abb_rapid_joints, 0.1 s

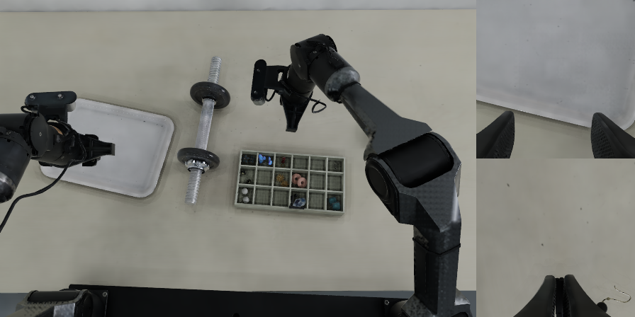R joints 26 127 -102 2 60 -59, 432 -89 68, 14 6 -99, 99 -11 13, 6. L joints 1 77 -49 0 51 2, 276 310 149, 26 1 -96, 2 -100 0, 50. Camera 0 2 855, 36 2 -93, 3 -100 -1
T_ROB_R: MoveAbsJ [25.7,126.9,-101.7,1.7,59.7,-59.0], vmax, fine, tool0;
T_ROB_R: g_MoveTo 5.8;
T_ROB_L: MoveAbsJ [1.4,77.3,-49.3,0.0,50.9,1.7], vmax, fine, tool0;
T_ROB_L: g_MoveTo 50.4;

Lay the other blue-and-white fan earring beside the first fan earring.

T_ROB_R: MoveAbsJ [28.5,118.8,-88.0,2.0,56.1,-53.8], vmax, fine, tool0;
T_ROB_R: g_MoveTo 0.6;
T_ROB_L: g_MoveTo 50.3;
